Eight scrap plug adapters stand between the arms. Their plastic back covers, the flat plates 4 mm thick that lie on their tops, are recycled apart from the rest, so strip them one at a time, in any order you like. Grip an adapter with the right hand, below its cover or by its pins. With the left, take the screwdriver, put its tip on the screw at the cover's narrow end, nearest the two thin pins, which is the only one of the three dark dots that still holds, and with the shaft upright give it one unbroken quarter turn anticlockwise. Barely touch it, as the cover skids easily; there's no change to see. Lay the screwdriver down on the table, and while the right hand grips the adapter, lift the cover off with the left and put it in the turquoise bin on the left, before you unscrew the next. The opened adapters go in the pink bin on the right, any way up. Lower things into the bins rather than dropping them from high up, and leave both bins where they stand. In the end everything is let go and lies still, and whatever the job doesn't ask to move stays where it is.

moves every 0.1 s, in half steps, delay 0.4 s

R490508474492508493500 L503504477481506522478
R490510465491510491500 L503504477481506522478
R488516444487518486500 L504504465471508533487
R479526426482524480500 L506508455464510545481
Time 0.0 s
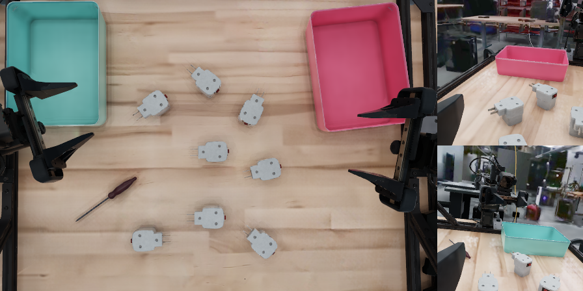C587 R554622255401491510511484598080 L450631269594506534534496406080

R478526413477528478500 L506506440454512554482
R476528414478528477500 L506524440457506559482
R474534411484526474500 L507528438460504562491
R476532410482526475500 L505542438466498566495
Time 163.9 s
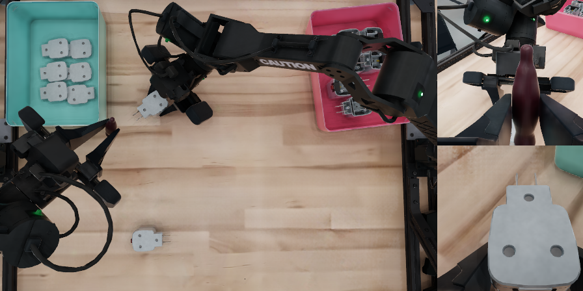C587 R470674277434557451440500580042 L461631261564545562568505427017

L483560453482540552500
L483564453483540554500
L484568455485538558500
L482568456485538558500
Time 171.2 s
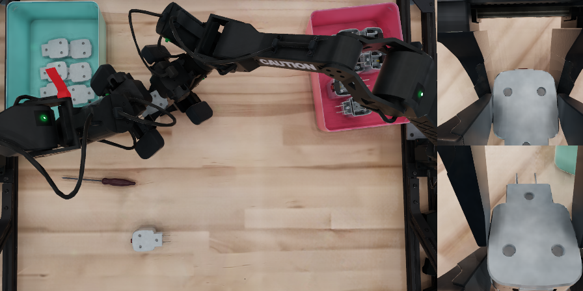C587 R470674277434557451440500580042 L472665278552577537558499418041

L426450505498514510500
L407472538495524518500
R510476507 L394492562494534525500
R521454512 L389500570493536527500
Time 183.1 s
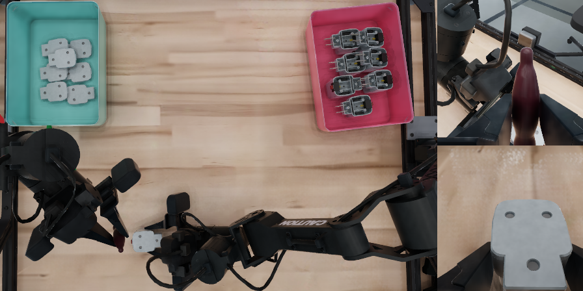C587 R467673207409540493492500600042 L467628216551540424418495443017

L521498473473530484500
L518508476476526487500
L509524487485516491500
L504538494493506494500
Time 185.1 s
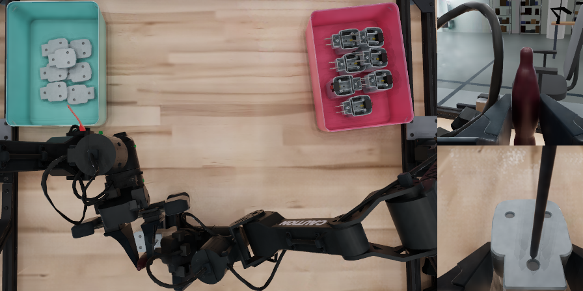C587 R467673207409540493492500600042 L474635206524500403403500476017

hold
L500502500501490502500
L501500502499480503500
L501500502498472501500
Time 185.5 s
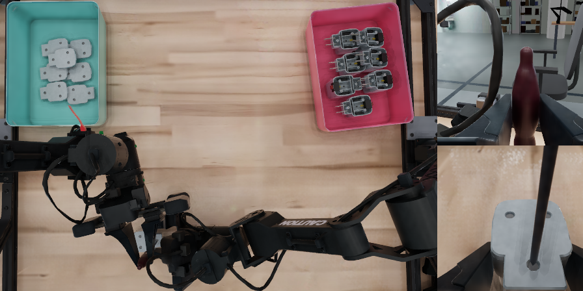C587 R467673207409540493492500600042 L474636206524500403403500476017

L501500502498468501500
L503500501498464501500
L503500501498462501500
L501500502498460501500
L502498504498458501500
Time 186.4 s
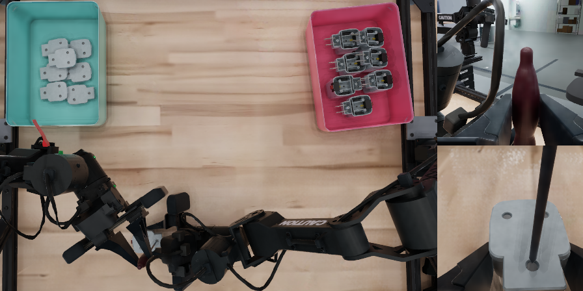C587 R467673207409540493492500600042 L474636207561500421421499439017

L500500504496450502500
L500500504496450502500
L501500506497450503500
L501500506497452503500
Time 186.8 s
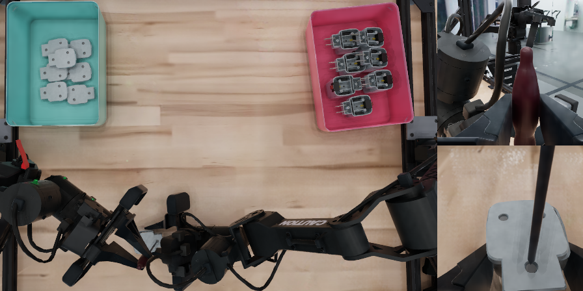C587 R467673207409540493492500600042 L475636207583499444444499417017

L499502503498454501500
L500502504498452501500
L500500504498454501500
L500502504499456503500
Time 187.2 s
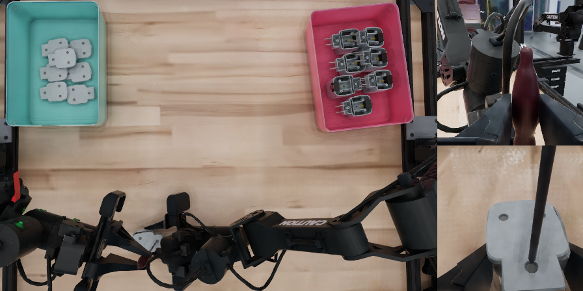C587 R467673207409540493492500600042 L475636208598500479479499402017

L497502503499460503500
L496502502498460501500
L499502503498464501500
L500502504498466501500
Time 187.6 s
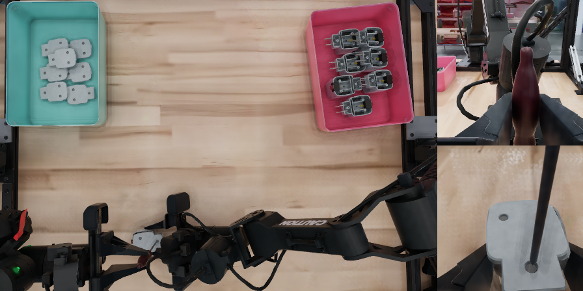C587 R467673207409540493492500600042 L475636208599500510510499401017

L499500503499470503500
L498500501499472503500
L498500501500484500500
hold
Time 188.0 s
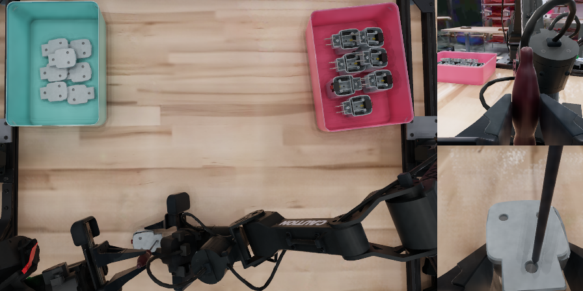C587 R467673207409540493492500600042 L475636209594500533533499406017

hold
hold
hold
hold
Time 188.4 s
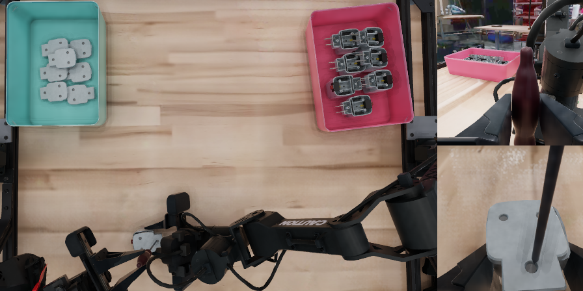C587 R467673207409540493492500600042 L474636209588500547547498412017

hold
hold
L501474502
L499450503
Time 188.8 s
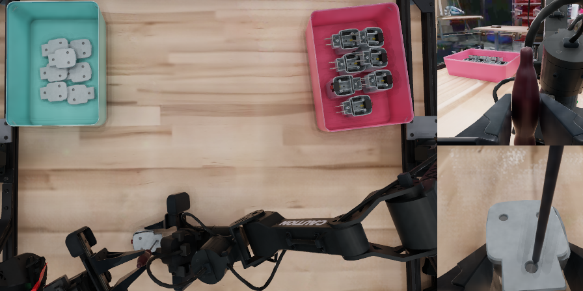C587 R467673207409540493492500600042 L474636209588500547547499412017

L493448510496508511500
L488464517492516521500
L479488525489526534500
L475492531489532538500
L471502533488536545500
L470512536489536549500
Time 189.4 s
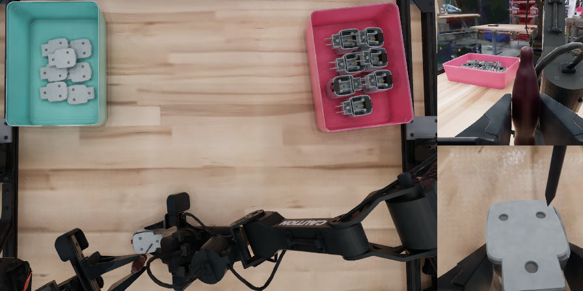C587 R467673207409540493492500600042 L473629211590508542542501409017

L468522536488532552500
L468528536489528553500
L469540534493524556500
L469550534493520558500
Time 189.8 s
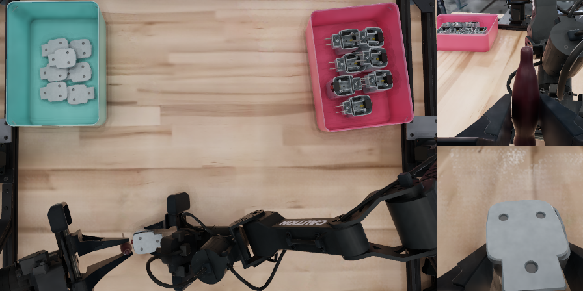C587 R467673207409540493492500600042 L468629217591535522523503403017

L471562533497516561500
L469572534499512564500
L469578534501510565500
L471578533502508567500
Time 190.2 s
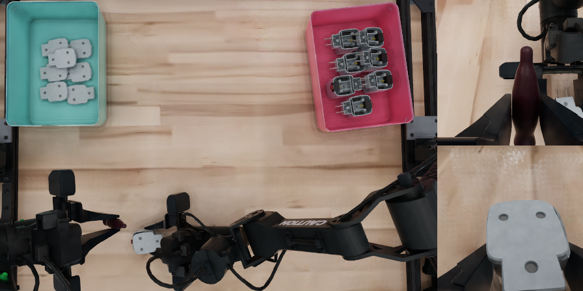C587 R467673207409540493492500600042 L462636224572569504505501400017

L473578532501508561500
L476578529501508555500
L486578517501506535500
L495576509502504519500
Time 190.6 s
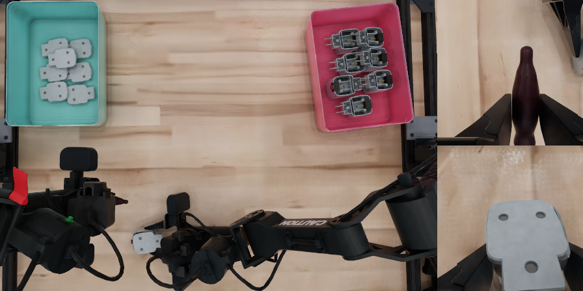C587 R467673207409540493492500600042 L454653232528596499496500400017

L499564503
L503552501
L504534500
L504524498
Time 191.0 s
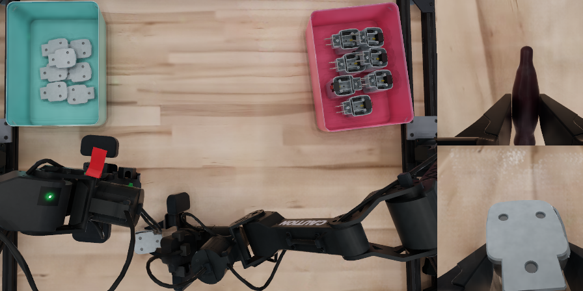C587 R467673207409540493492500600042 L450667236501600499492499400017

L504510498
hold
hold
hold
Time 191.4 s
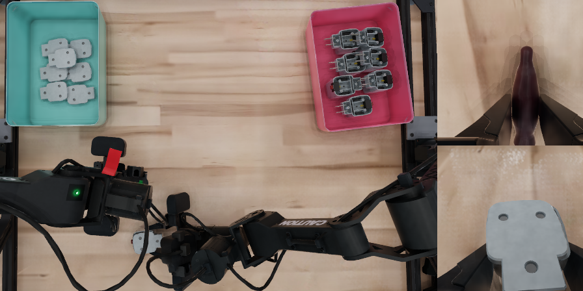C587 R467673207409540493492500600042 L450677237499600500492499400017

hold
L502498499499500498518
L500498500499500498518
L498500501500500500513
hold
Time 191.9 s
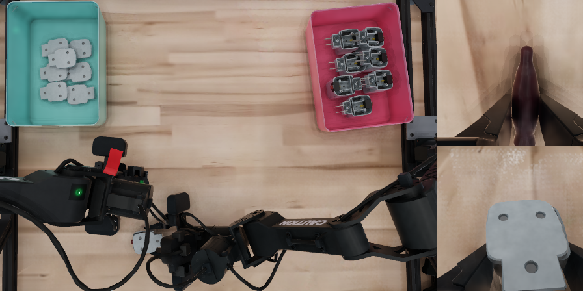C587 R467673207409540493492500600042 L450678237499600499492499400017

hold
hold
hold
L500464500
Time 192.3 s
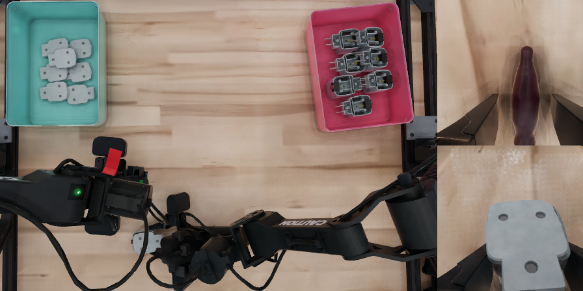C587 R467673207409540493492500600042 L450678236500600499492499400033

L498428501
L501410497499498498500
L499414494500498496500
L508428470500492480506
L513442448500486467506
L517456426501480453511
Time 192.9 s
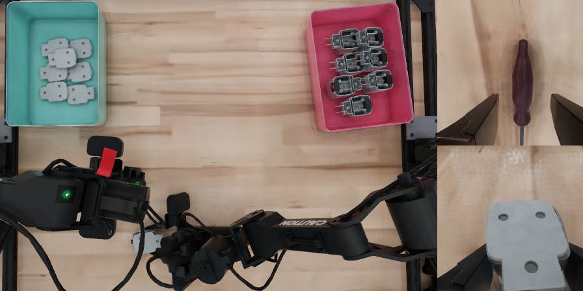C587 R467673207409540493492500600042 L450669236500600499492499400033

L520462414502476446509
L522468413501476445512
L521470416499476445508
L521484431499480454509
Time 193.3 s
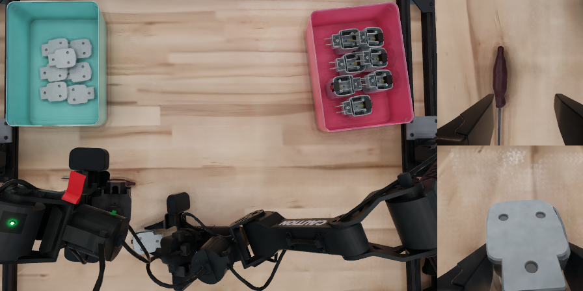C587 R467673207409540493492500600042 L452655229516599501498501400040

L523496444500484462505
L525518469503490477500
L526534484502494486500
L528548498500496496500
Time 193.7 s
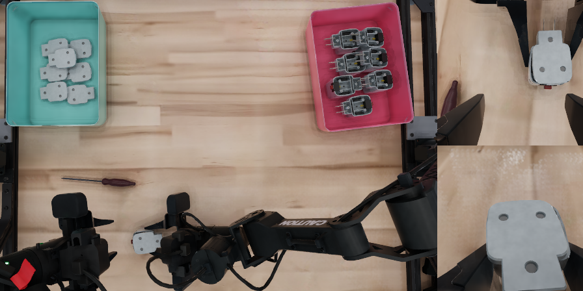C587 R467673207409540493492500600042 L456650212551586507514500401053

L525554502
L514534502
L504512500
hold
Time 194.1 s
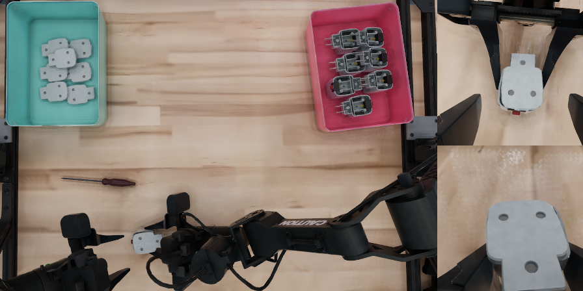C587 R467673207409540493492500600042 L461654206562577512520499402057

hold
hold
L510514502501504497500
L519528502501510497500
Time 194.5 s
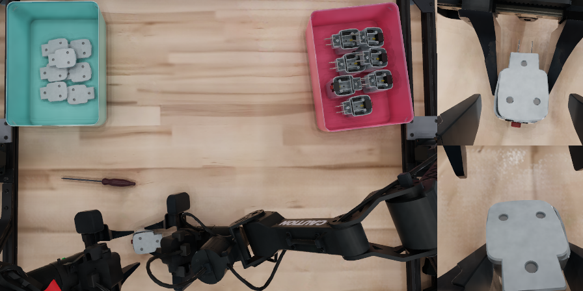C587 R467673207409540493492500600042 L464660206562577512520499402057

L521532503500508500500
L518526501500506500500
L514520502
L512518503
L507510501500500500494
L503504501500500500494
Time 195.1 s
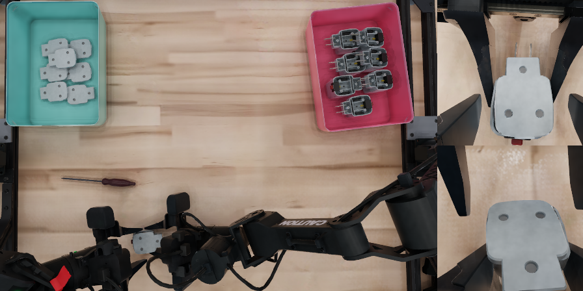C587 R467673207409540493492500600042 L467664207564577509516499401057

L500500500500500500488
L500500500500500500488
L500500500500500500488
L500500500500500500488
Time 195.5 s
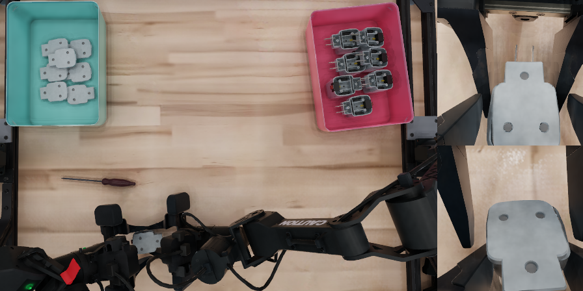C587 R467673207409540493492500600042 L469667207564576509515499401054

L500500500501500502488
L500500500500500500494
L500500500500500500494
L498502501500500500494
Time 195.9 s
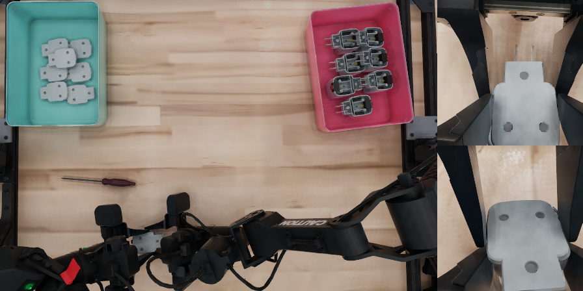C587 R467673207409540493492500600042 L469667207564576509515499401041

L500500500500500500504
hold
hold
hold
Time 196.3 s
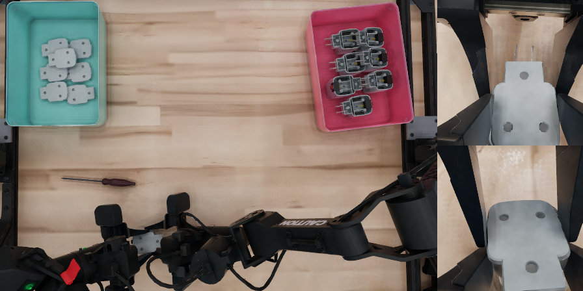C587 R467673207409540493492500600042 L469667207564576509515499401041

L500490500
L500480500
L497464499
L493452499
L470438501
L450430501
L442448537498500505500
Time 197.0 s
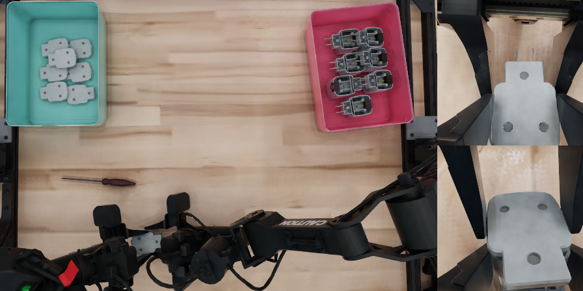C587 R467673207409540493492500600042 L469665207564577509515499401041

L442470575498502510500
R513476500 L443490607500502513500
R529454502 L444498618500502515500
R539436504 L443502625500502515500
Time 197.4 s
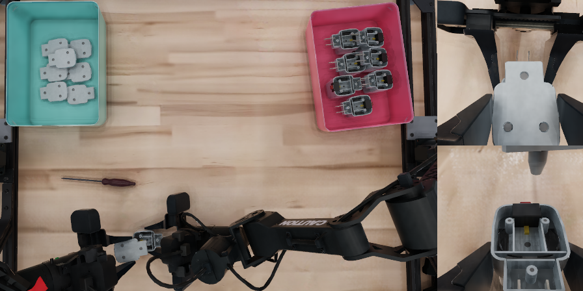C587 R467673207409540493492500600042 L462653208563577509515499401041

R546428503 L443504625500502515500
R559420508 L443502625500502515500
R568412513499502498500 L443502625500502515500
R584436530498504492500 L442500623500504515500
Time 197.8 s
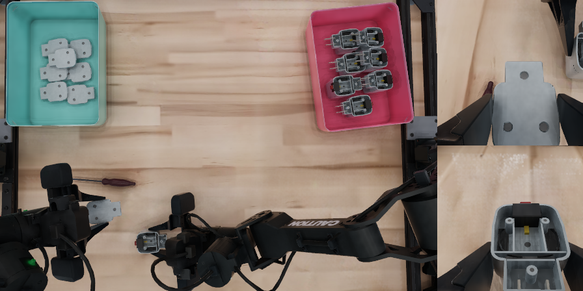C587 R471665208409540492491499600042 L449650232554584507514499401041

R595460549499506487500 L441500626500502515500
R607490566499508483500 L441500626500502515500
R610500573501508482500 L443500625501504517500
R612506576500508480500 L449508614500504515500
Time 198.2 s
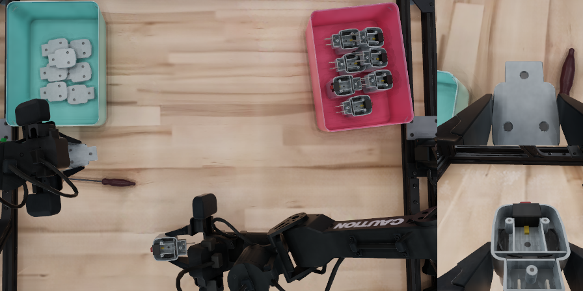C587 R485649210410542493492500600042 L438651257545589506513500401041

R612504576498508481500 L454518600500502513500
R614504576498508481500 L469544567500500509500
R614506576500510480500 L482566541
R614506576500510480500 L494578516
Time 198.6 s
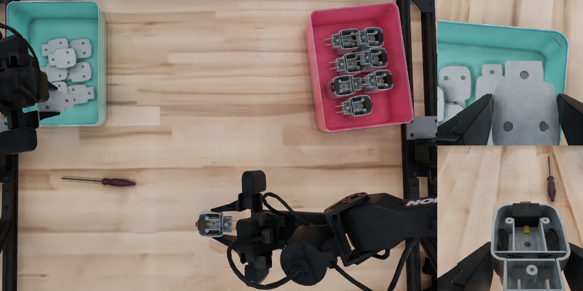C587 R504648223414552498498500600042 L428651279536593504512500401041

R614504576498508481500 L499574507
R614504576498508481500 L500558500
R613504574498508481500 L500544500
R614504576500508480500 L500522500
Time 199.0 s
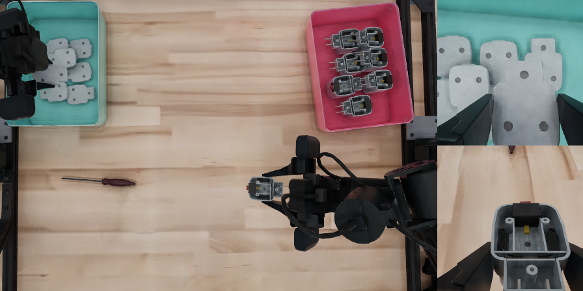C587 R527648238422563503504501600042 L422661291532595503511500401041

R616504577500508480500 L500508500
R615504573497508479500 L501500502
R614504571497508479500
R612500572498508481500
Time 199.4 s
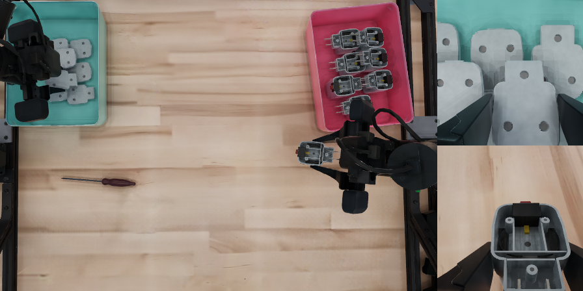C587 R550649253431572506511502599042 L422671291532595503511500401041

R607500570499508483500
R566498543498504492500
R542518529502502495500
R540538530501504493500
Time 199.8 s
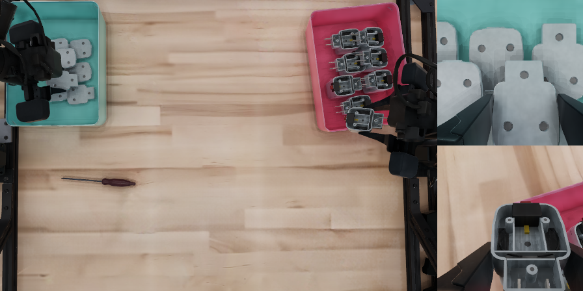C587 R573650268443582509518502598042 L422672291532595503511500401041

R530558522500502496500
R510564507
R498554501
R499540503
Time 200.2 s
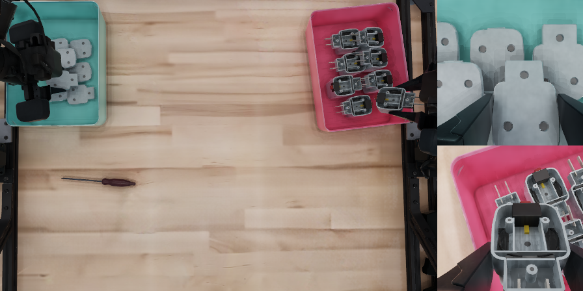C587 R588653278450586512522499598042 L422672291532595504511500401041

R500520500
R500506500
hold
hold
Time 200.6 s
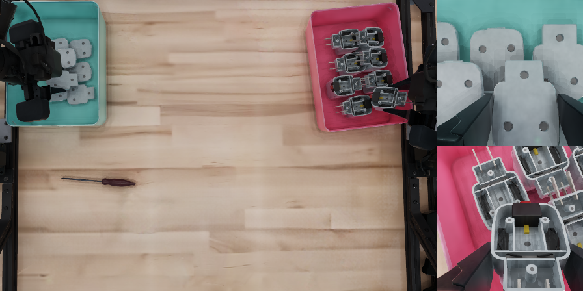C587 R589663279450586511521499598042 L422672291532595504511500401041

hold
R500500500502500499514 L500500500498500501514
R500500500502500499509 L500500500500500500511
R500500500500500500506 L500500500500500500507
hold
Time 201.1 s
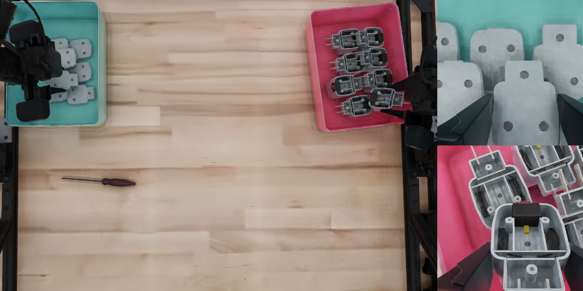C587 R589664279450586511521499598042 L422672291532595504511500401041

hold
hold
R500462500 L499464498
R500422500 L499428498
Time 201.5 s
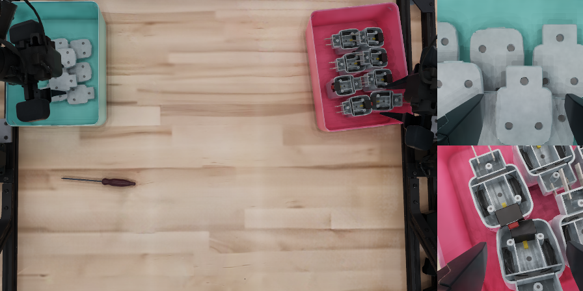C587 R589664279450586511521500598051 L422672291532595503511500401052

R497400493500500500506 L498410496
R492398486497500499506 L500410496
R480390476499502498526 L509408487500500500510
R469382466499500498523 L513406476500500500510
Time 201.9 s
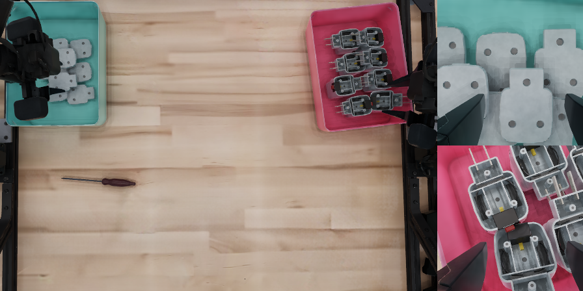C587 R589660279450586511521500598051 L422667291532595504511500401052

R480430476498500501514 L523402463500500500524
R495478494 L528402454500500500518
L517440470500500500511
L505480491
